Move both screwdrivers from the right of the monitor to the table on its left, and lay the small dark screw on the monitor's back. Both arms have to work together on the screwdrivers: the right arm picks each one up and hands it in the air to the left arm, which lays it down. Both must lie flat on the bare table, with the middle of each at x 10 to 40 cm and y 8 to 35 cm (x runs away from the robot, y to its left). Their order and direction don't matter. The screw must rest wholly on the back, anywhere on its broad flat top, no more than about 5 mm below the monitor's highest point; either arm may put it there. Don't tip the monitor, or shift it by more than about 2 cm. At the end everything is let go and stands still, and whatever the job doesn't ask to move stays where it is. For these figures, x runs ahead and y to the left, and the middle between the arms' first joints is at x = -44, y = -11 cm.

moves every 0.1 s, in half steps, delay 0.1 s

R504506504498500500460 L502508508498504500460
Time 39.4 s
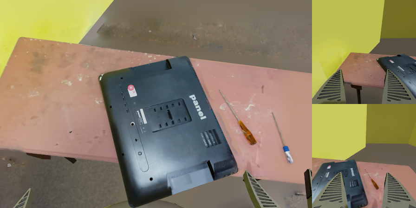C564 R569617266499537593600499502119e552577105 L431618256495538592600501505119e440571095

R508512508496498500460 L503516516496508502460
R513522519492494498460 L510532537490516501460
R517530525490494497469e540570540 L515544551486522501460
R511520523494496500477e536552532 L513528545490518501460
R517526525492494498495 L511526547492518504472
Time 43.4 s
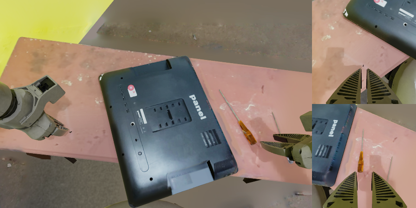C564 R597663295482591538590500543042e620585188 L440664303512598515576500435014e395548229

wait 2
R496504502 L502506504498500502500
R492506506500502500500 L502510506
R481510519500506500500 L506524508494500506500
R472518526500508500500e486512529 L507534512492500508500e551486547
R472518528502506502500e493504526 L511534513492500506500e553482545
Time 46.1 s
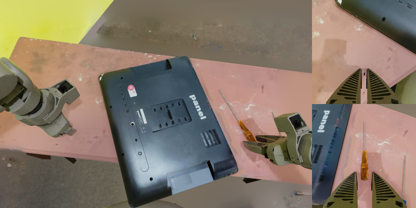C564 R590678299484591538593500538042e619586192 L441678307507599508576500435014e410544241

R500496506 L498504498
R500498506 L498504498
R500498506 L498504498
R500498506 L498504498
R500498506 L498504498
R500498506 L498504498
R500498506 L498504498
R500498506500500500460 L498504498498500502492
R500498506500500500460 L498504498498500502492
R496496504500500500476 L500502496
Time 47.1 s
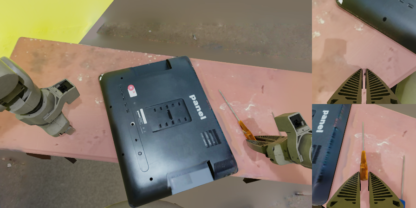C564 R591678300485591538593500537021e619585192 L441678307507599509576501435002e411544241

R496496504502500500479 L499502490
R496496502502500500479 L498500492
R496498502500498500479 L498500492
R498488502 L498488494
R502474504 L498476494500500498500
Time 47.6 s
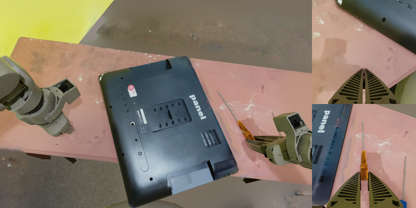C564 R590677300484591538593500538021e620584192 L442677306507599508576500435002e409543240

R500448502504500508490 L502448498506494496500
R498428500505502514490 L504426498510488493500
R494430492505500514490 L512422493510488493500
R487436489505500514490 L521428487508488494500e458470468
R487458489501500510490e505498480 L521454487506492496500e477472481
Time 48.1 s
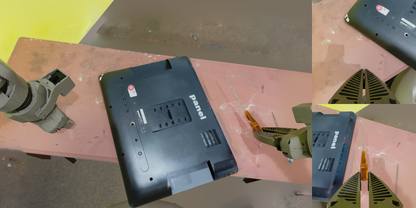C564 R589658302475586544593508537021e623579190 L447661305512598515581499441002e401538235

R489482485500498506490e497510490 L512466499506494496500
R493494490 L506482502
R496504492 L500494502
R498504494
R500504496
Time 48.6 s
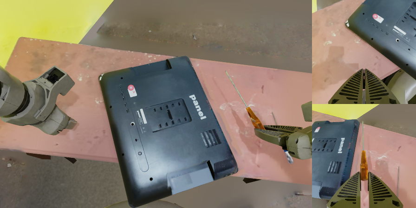C564 R587656301472586543592511538021e623579188 L449657305513597518583500444002e398536233

R500504496
R502502496
R502502496
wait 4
L514500497
L528500494
L555502487
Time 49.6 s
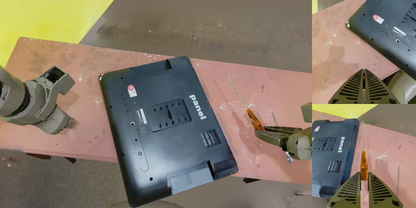C564 R587656301472586543592511538021e623579188 L451657305513597519583500444002e399535234

L571504484498502502500e534494528
L569504486e536490528
L566496494
L569498492
L569504486
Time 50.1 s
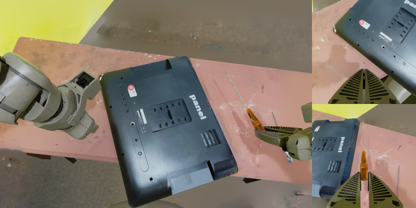C564 R587656301472586543592511538021e624579188 L467656302512598518583500444002e407535239

L571506484
L573508482498502502500
L571506482e553500527
L571506482
L573500488498500502500
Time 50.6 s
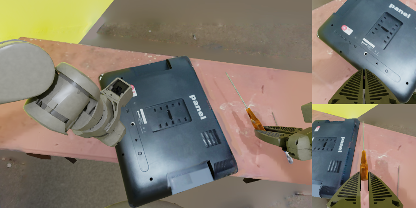C564 R587656301472586543592511538021e624579188 L485657298512598517582500443002e417536244

L573502486
L573504486
L573508484
L569508484
L561524484e565496514
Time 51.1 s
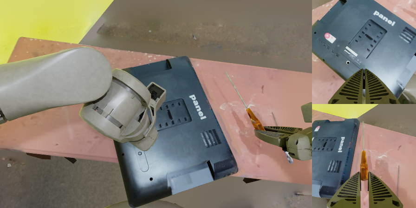C564 R587656301472586543592511538021e624579188 L503657295512598517582500443002e429537248

L553540485498500502500e566502510
L536530496
L518530495
L502528494
L500520494
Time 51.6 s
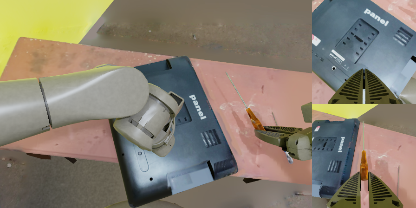C564 R587656301472586543592511538021e624579188 L510664294511598516582500443002e438538250

L500512496500500502513e512494501
L500508498500500502513e512492501
L504498500500502500508
hold
hold
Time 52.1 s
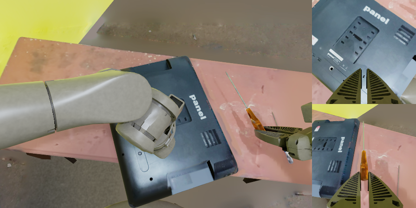C564 R587656301472586543592511538021e624579188 L510666294511598516582500443014e439537250

L498504498
L498504498
L496490496
L496478496
R484496501502500504490 L494460496502496492530
R470494502504502508490 L496446496507492484530
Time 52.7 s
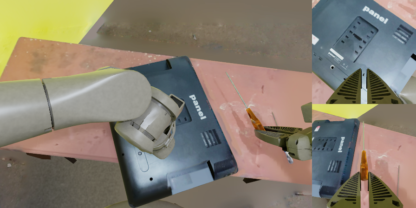C564 R586655301472585544592511538021e623580187 L510662292512598516582499443027e435536249

R446490503505502516490 L492448500511488479517
R430486504507500520490 L492454502511486477500e411480475
R432486506507500520490 L490466503511486481500e429482476
R430486506507502520490 L492462508511488481500
R427482508509502521490 L494464508511490479500
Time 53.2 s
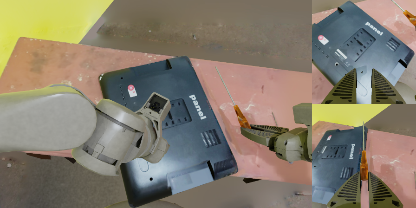C564 R572653301460578548590523538021e620585184 L509652292527592527586490450043e417533244

R426482506509502521490 L492466508509488479500
R426482506509502523490 L492468508509488479500
R423482508509502523490 L491468510511488479500
R426482506509500523490 L492470508509488479500
R424482504509500523490 L491470512509488479500
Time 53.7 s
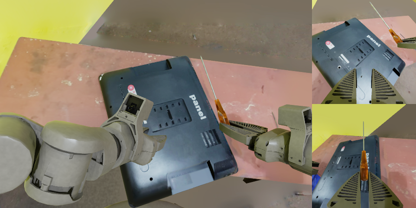C564 R554648303448566554585535539021e615593180 L507644294540583538587478456043e402535235

R424482506509502523490 L489468515509488479500
R426482506507502520490 L487470515509488479500
R427482508509502521490 L487472517509488479500
R427478510509502523490 L487474519511488479500
R427478508509502523490 L487474519511488479500
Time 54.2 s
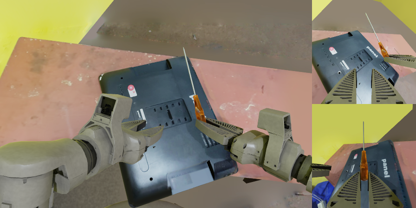C564 R535645304437552558578547541021e608601176 L505637298550571550586466462043e391539226

R427478508509502523490 L485476519509488479500
R425476510509502523490 L483476521509488479500
R427476510509502521490 L483478521509488479500
R437474512509502519490 L485482517507490482500
R447476511509502517490 L487488513505492486500
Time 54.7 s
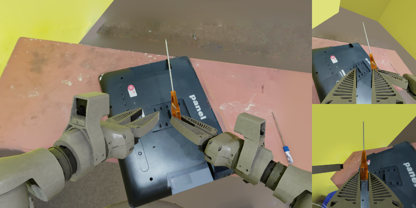C564 R518641304430537561569557544021e599607172 L502630304556557560582455466043e386543218

R459482512507502514490e462522496 L491490510505494488500
R467486510505502512490e468518498 L494492508505496490500
R471486508503500510490 L494492506502496492500
R480488507504500506490 L494494506502496494500
R485490509504502506490 L496496504
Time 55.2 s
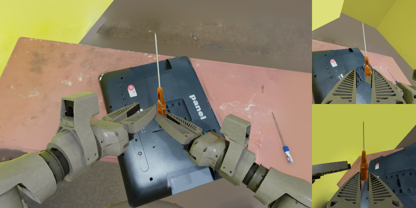C564 R510639305428529563564561546021e593611171 L501628306558550564580450467043e384546215

R486490507502502506490 L498496502500498496500
R488492505 L498496502
R488492507502500504490 L498496504502498496500
R486492505 L498496504
R490492507504502504490 L496498502
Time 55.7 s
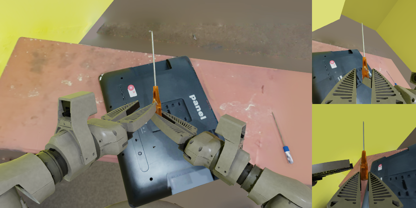C564 R507638305427526563562563546021e591612171 L501627307559548565579448467043e384546215

R492492508 L496498502500498498500
R496494504 L496498502
hold
hold
hold
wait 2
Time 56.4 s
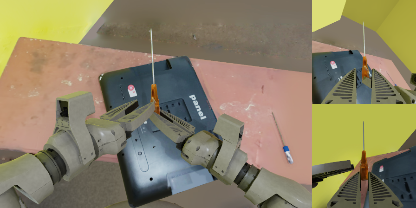C564 R506637306427525564562563547021e590612171 L500627307559548566579448468043e384547215

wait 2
L510504509
L517508519
L521510525
L519510525
L515508521
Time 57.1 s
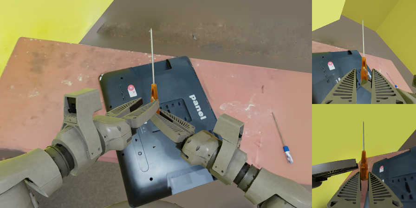C564 R506637306427524564562563547021e590612171 L504629310559547565578447467043e386548218

L511508519
L509504517
L507504512
L505504512
L503504512
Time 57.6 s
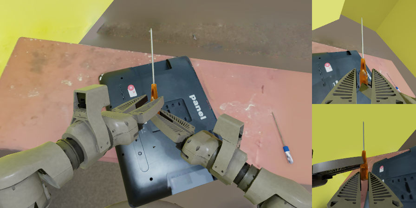C564 R506637306427524564562563547021e590612171 L506630313559547565578447467043e389549222

L505504512
L505504512
L503502510
L502500508500500500460
L500500506500500500460
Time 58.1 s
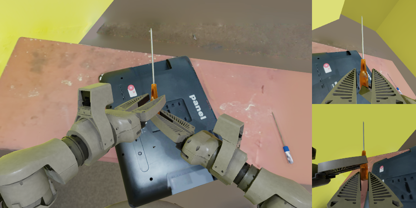C564 R506637306427524564562563547021e590612171 L507631314559548565579447468024e390550223

L500498504500500500477
L500498504500500500479
L500498504500500500479
L500498502502500500479
hold
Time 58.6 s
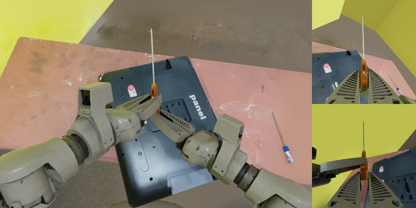C564 R506637306427524564562563547021e590612171 L507631315559548565578447467022e390550223

hold
hold
hold
R498500500500500500524
R498500500500500500524
R498500500500498500521
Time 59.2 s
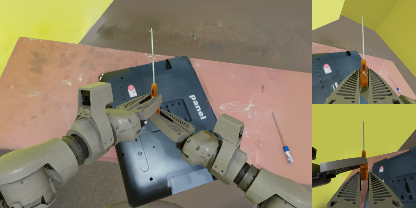C564 R505637306427524564562563547040e590612171 L507631315559547566578447467022e390550223

hold
hold
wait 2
R511498491
R519496483
R538494468496502496500 L490504499498500502490
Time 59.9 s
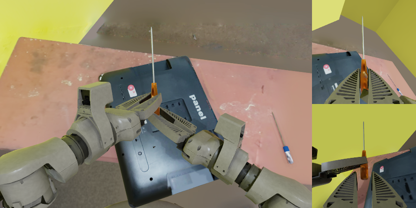C564 R507636305427524564562563547043e592611170 L507631315559547566578447467022e390550223

R553492457495502490500 L478506499496500504490
R545498457495502490500 L476504501496500504490
R548508463493502488486 L462508502494500508490
R562512468491502485486 L446512501491500512490
R570514470489502483494 L434512502491500512490
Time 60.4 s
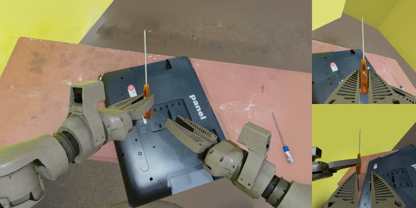C564 R521634298431533564568559543028e600606163 L499633314556554563581451469022e388546221

R541514478493500490500 L456506503494498508490
R539516482495500490500 L452510503494498508490
R557514485493502488500 L436514502491500512490
R569518484491504485500 L422518503489500513490
R545516487493502490500e510490493 L446508503493500510490e489492481
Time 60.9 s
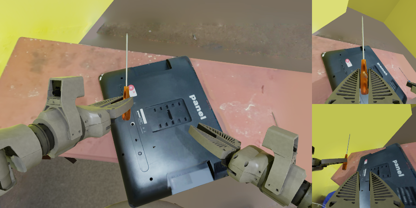C564 R536636295437544563575554537029e606601161 L485637315551563559586457473022e384541216

R545516487493502490500 L446510503493500510490e489494483
R559512487493502488500 L432524496489500513490
R569516486493502486500 L422522499487498513490
R547518487493502490500 L448506505491498510490
R547518487493502490500 L448506505493500510490
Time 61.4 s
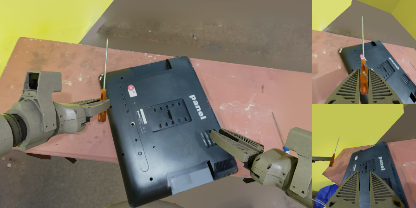C564 R548639292442554562581549533029e611597161 L471641314544572554590463476022e382538213

R563516488493502488500 L436510504491500512490
R573518486491504485500 L426512504489500513490
R549516487493502490500 L450506503494500508490
R549516487493502490500 L452506503494500508490e498500496
R563516488493502488500 L438512502491500512490
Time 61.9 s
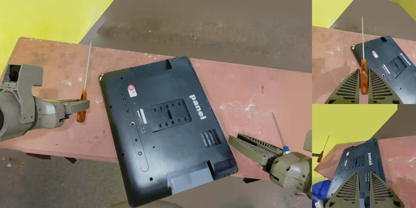C564 R562642290449562560586542529029e614592161 L457642315537579549593470477022e382535213

R571518486491504485500 L424524496487498515490
R551516489493502490500 L448516497491500510490
R549514489495502490500 L452510501493500510490
R565514488493504486500 L440514501489500511490
R573518484491504485500 L428516502489500513490
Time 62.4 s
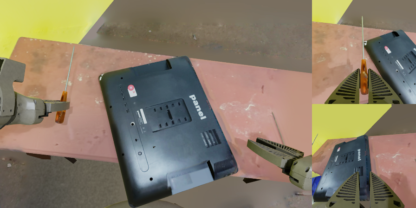C564 R577644288458570557591534525029e618588162 L440647314528586542596479480022e383534214

R551514489495502490500 L452510501493500510490
R551514489495502490500 L454512499491500510490
R565514488493502488500e522466501 L442518501489502511490
R575516486491504483500e526458504 L432520502489502513490e513506521
R551514489493502488500 L456514499491500510490e509508515
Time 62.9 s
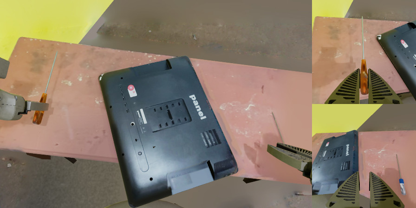C564 R593647286467578554594526521029e621583162 L424650316518592535597488481022e386533218

R549512491493502490500 L466536492489500509490
R565514488493502488500 L458550496489500513490
R575516486493504486500 L454556497487500513490
R549512489495502490500 L474536496492502508490
R549516489493502490500e516468503 L490540497494502506490
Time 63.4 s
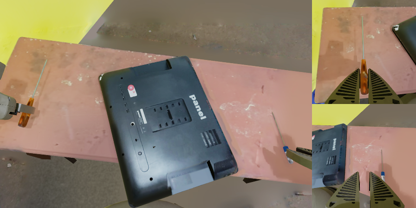C564 R606650283476583550597518518029e624577164 L414660315509596528598496482022e390536225

R565520488491504485500e518462507 L492556498494500508490
R571524488491504483500 L494564498494500508490
R547516493495502490500 L498542500496500504490
R532522496496502492500 L504528500
R528532496495502490500 L504524500
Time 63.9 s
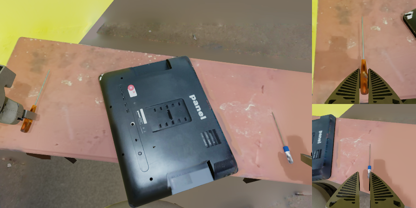C564 R618655281485588545599509514029e627572166 L412670315504597524598500482022e395540230

R526532498495502490500 L504524500
R522518505498500492500 L502518500
R516512505498500494500 L502514500
R514512505498502494500 L502512500
R510506507 L502508500
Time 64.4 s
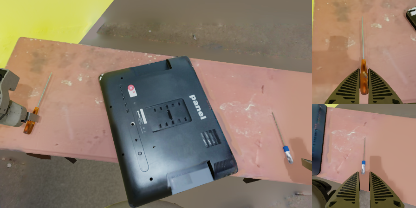C564 R623661280492591541599503513029e627572167 L412675314504597524598500482022e396542231

R506504506 L502506500
R504506504500500498500 L502506500
R504508504 L502508500
R504506506500500496500 L502508500
R502506506 L502508500
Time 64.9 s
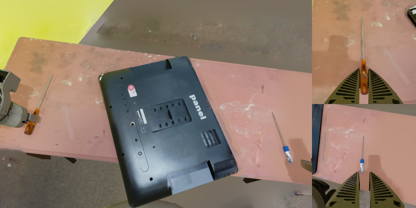C564 R624664279494591540599501513029e627572168 L412676314504597524598500482022e396542231

R500504508502500496500 L504506500
R500500508 L504504500
R498498506
R498498506
R498498506
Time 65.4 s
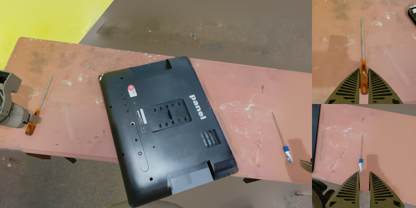C564 R624665280495591541599500513029e627572168 L412677314504597524598500482022e397543231

R500496506
R500496506
R500498504
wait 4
R498502504
R494504508500502500500
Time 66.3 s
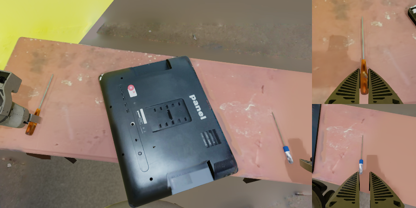C564 R624665280495591541599500513029e627572169 L412677314504597524598500482022e397543231

R487512517500504500500
R486518527500506500500
R490520527
R495518526502504500500e491526520
R497522514e487534511
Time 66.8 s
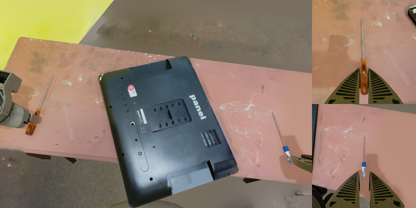C564 R620671284496591541600500510029e627573173 L412677314504597524598500482022e397543231

R499520514
R504520504
R504514504
R504514500e490524501
R504514500e488526501
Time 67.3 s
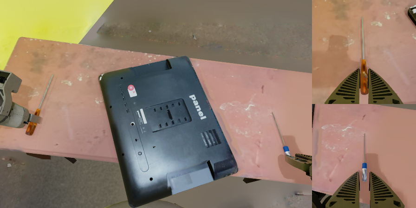C564 R620675286497591542600499509029e625577174 L412677314504597524598500482022e397543231

R496512498
R498510498
R502510496
R504510496
R502506498500500500471 L500500500500500500523
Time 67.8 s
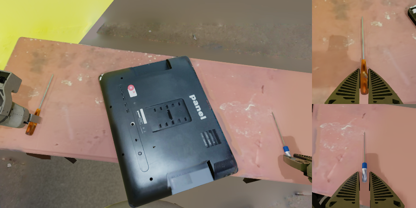C564 R620677286496591542600500509029e624580174 L412677314505597524598500482022e397543231

R502504498500500500471e494510502 L500500500500500500523
R502504496498500500488e496510502 L500500500500500500521
R500504494498502500488
R500502496498500500488
R500504494
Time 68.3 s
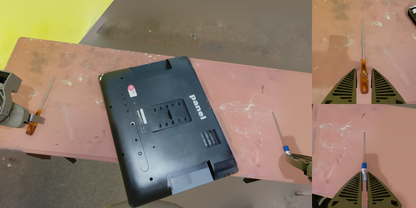C564 R620677286496591542600500509013e623581174 L412677314505597524598500482043e397543231

R500504496
R502490496 L498486498
R502476496 L498472494
R484448501504498508490 L495438488504500496487
R468428502507496514490 L497408484511500489487
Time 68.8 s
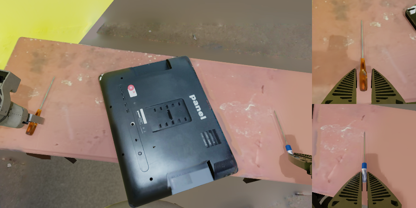C564 R620670287495590543600502509013e623581173 L414672313507597524598498481037e393540227

R444426499511494521490 L515396485515498481494
R426428498511492525490 L535396484519498477500
R424450498509494523490 L550424493517498481500e456492427
R430466502507496518490 L552452497515498485500
R432472506509496517490e501496484 L559478489511500487500
